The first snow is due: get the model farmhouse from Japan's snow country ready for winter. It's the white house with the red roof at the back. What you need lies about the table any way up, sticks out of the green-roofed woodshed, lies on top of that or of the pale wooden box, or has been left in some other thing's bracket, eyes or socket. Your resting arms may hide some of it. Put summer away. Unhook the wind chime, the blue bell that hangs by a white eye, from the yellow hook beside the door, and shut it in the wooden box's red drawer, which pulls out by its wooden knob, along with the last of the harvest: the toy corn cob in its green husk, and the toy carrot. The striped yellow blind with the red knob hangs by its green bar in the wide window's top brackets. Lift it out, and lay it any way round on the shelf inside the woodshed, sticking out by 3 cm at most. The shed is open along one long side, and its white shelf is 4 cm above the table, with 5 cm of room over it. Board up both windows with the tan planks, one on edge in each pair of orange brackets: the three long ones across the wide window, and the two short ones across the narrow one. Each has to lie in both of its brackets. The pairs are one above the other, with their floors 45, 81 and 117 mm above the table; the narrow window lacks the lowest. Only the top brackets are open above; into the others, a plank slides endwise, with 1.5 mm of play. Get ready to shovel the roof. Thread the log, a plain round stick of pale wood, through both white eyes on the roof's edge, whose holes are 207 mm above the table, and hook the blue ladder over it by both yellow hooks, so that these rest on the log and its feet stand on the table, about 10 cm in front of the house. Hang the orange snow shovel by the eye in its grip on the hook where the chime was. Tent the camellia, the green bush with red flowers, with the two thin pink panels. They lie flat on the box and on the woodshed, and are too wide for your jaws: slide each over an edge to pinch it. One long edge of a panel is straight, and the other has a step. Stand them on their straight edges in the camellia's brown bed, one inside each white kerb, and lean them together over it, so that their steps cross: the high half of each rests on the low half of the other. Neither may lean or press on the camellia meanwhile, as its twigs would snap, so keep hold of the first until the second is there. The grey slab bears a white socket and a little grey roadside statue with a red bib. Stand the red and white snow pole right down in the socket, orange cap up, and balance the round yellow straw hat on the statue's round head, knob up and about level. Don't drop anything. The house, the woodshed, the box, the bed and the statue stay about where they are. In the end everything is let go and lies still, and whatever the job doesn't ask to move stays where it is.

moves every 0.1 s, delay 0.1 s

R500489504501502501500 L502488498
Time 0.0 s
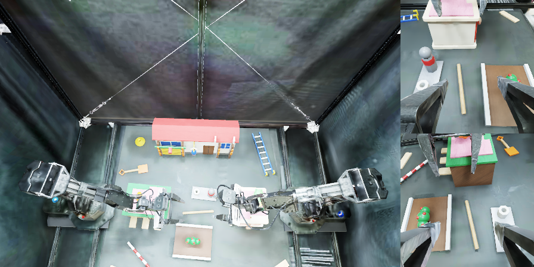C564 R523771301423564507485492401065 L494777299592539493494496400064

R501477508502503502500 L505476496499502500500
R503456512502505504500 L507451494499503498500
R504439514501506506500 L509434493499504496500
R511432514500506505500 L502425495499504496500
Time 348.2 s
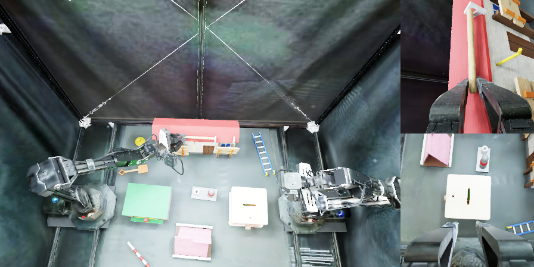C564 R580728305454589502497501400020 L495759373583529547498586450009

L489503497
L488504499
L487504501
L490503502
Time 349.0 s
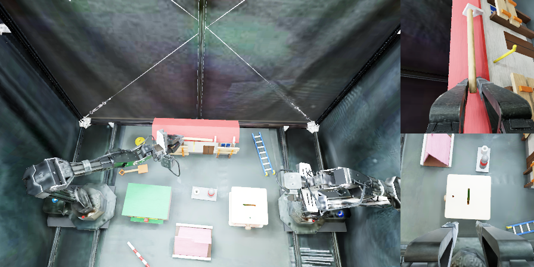C564 R580728305454589502497501400020 L493758371584529546498587450009

L500504501
L500504501
L500504501
L500504500
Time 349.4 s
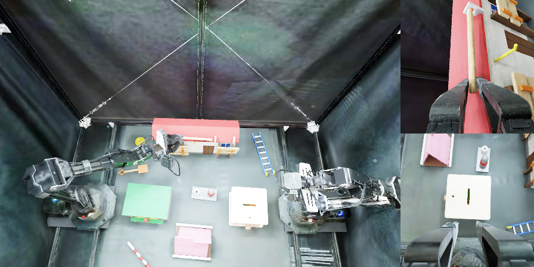C564 R580728305454589502497501400020 L493758372584529546498587450009

L501504500
L501504500
L501503500
hold
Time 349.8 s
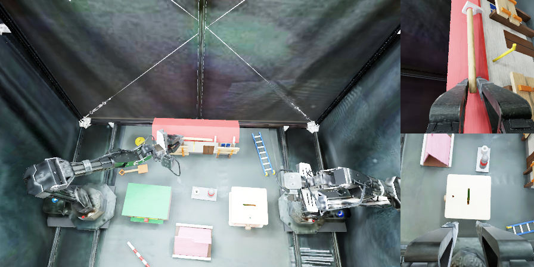C564 R580728305454589502497501400020 L493759372584529546497586450009

hold
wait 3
L499499500500499501491
L498499500
L498499500500498501491
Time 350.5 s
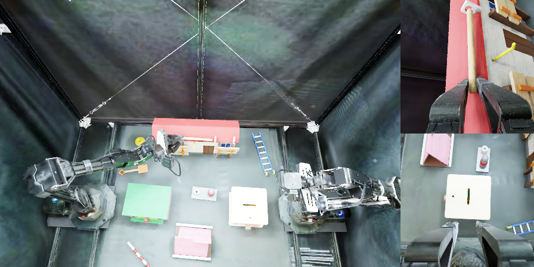C564 R580728305454589502497501400020 L493760372583530547497586450009

L497498500500497501492
L496497500500497501492
L495496500499497500492
L496496501
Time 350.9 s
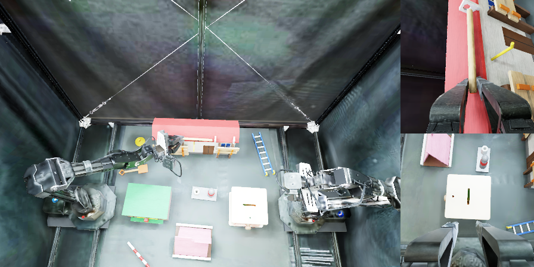C564 R580728305454589502497501400020 L492760372581532549496587450009

L496495500500498500492
L496495500
L497495500500498500492
L499496500
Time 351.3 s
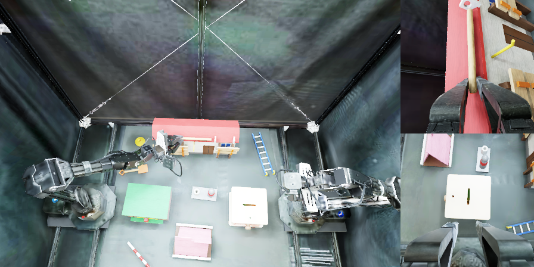C564 R580728305454589502497501400020 L492760372580532551497587450009

L500496500
L501496500
L502496500
L503496500
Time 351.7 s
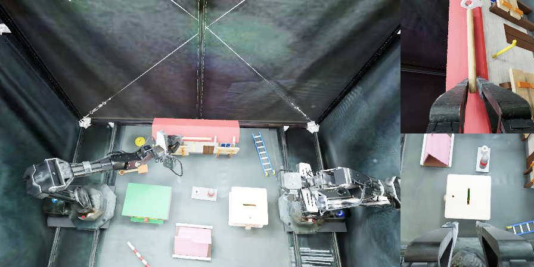C564 R580728305454589502497501400020 L492759372580532551498586450009

L503498499
L502499499
hold
hold
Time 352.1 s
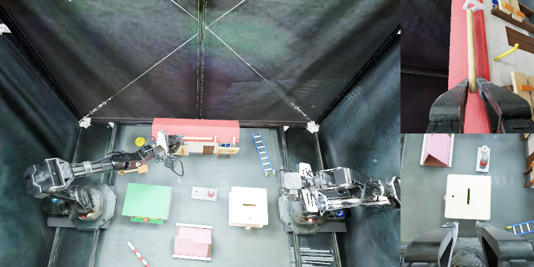C564 R580728305454589502497501400020 L493758372580532551498586450009

hold
L497502500
L494503500
L495502500
L496502501
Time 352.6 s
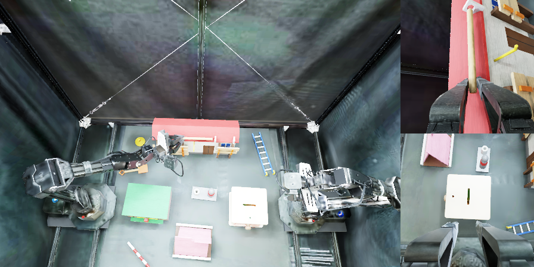C564 R580728305454589502497501400020 L493758371580531550497587450009

L497501501
L498502501
L499502501
L500502501
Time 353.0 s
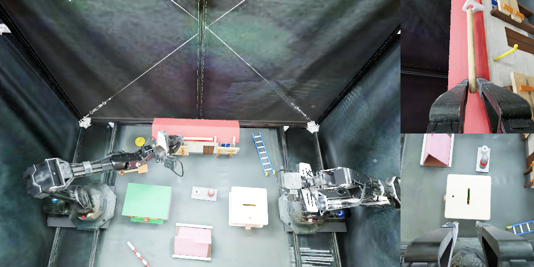C564 R580728305454589502497501400020 L493759371580532551498587450009

hold
hold
hold
hold
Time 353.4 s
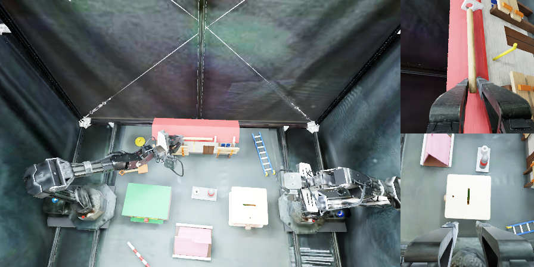C564 R580728305454589502497501400020 L493759372580532551498586450009

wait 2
L501500500
L502500499
L503500500
L504500500
L504500500
L504500500
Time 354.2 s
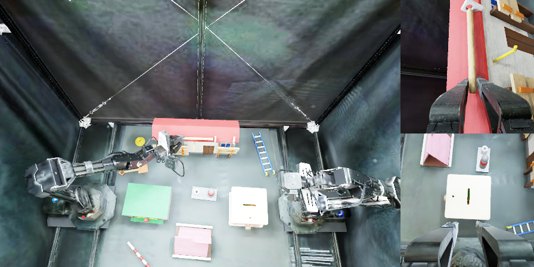C564 R580728305454589502497501400020 L494759371580532551497587450009

L504500500
L504499500
L504500500
L504500500
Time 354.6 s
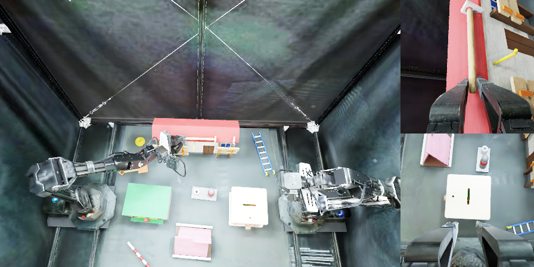C564 R580728305454589502497501400020 L495759371580532551497587450009

L504499500
L504499500
L504500500
L504500501
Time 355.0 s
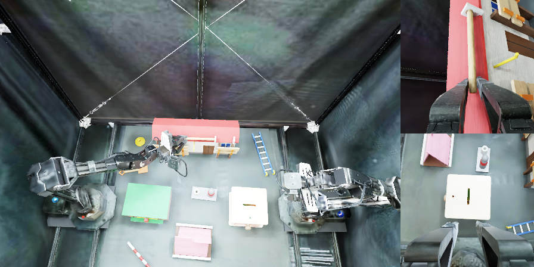C564 R580728305454589502497501400020 L497759371580532551498587450009

L503499500
hold
hold
hold
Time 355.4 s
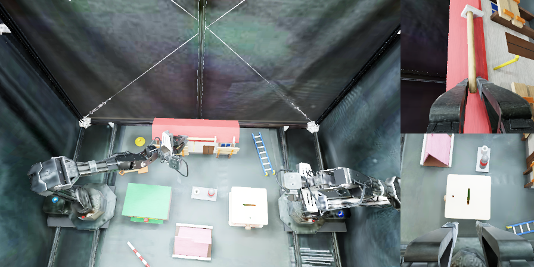C564 R580728305454589502497501400020 L497759371580532551498586450009

hold
L506500500
L513499500
L517500500
L518499500
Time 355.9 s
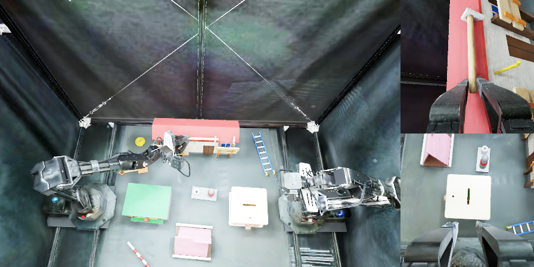C564 R580728305454589502497501400020 L501759371580532551497587450009

L518500499
L518499500
L518499500
L518500500
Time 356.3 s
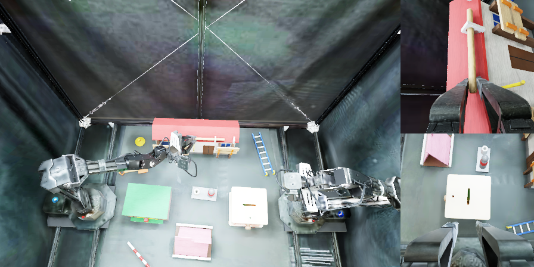C564 R580728305454589502497501400020 L507759371580532551497587450009

L515499500
L513499500
L508499500
L505499500
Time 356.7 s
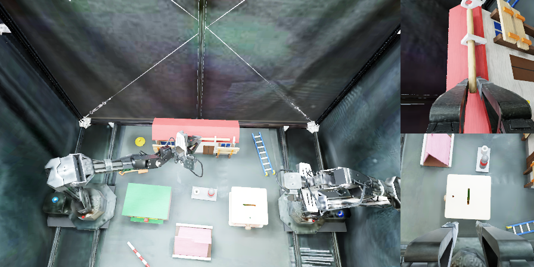C564 R580728305454589502497501400020 L512759371580532551497587450009

L503499500
L503498500
L502499500
hold
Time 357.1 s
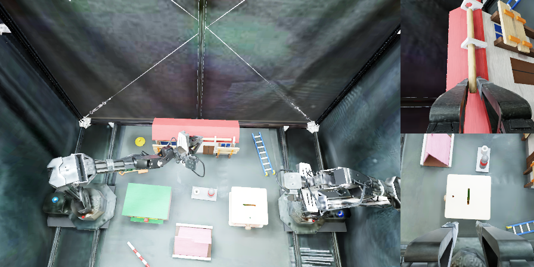C564 R580728305454589502497501400020 L513759371580532551497587450009

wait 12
L500499501
L502498501
L503499501
L504500501
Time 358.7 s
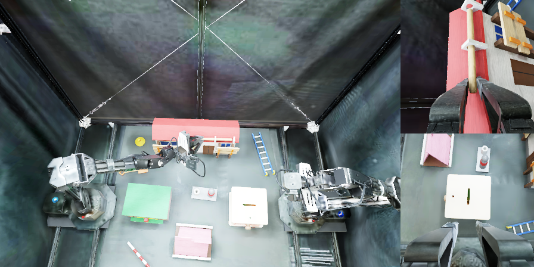C564 R580728305454589502497501400020 L514759371580532551498586449009

L504501500
L505500500
L505500500
L505500500
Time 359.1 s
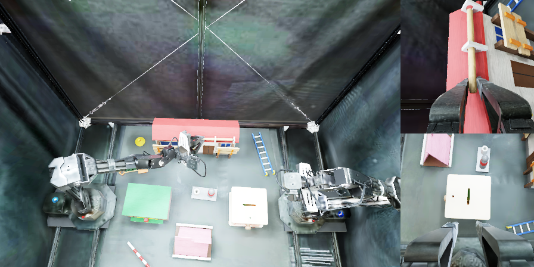C564 R580728305454589502497501400020 L515759371580532551498586449009

L505500500
L505500500
L505500500
L505500500
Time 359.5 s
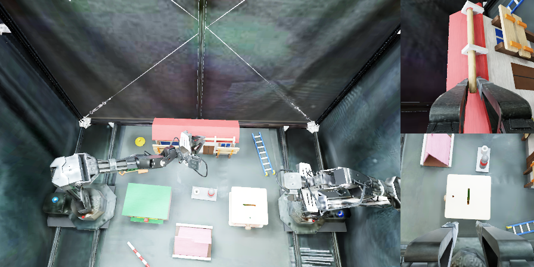C564 R580728305454589502497501400020 L516759371580532551498586449009

L505500500
L505501500
L505500501
L503499501
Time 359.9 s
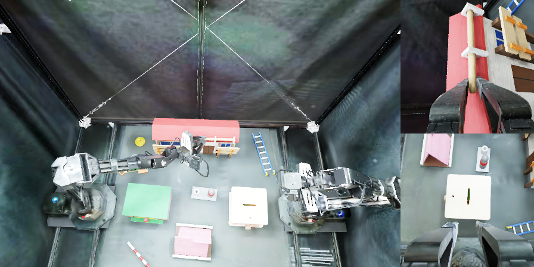C564 R580728305454589502497501400020 L517759371580532551498586449009

L502500500
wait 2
L503499500
L504500500
L504500500
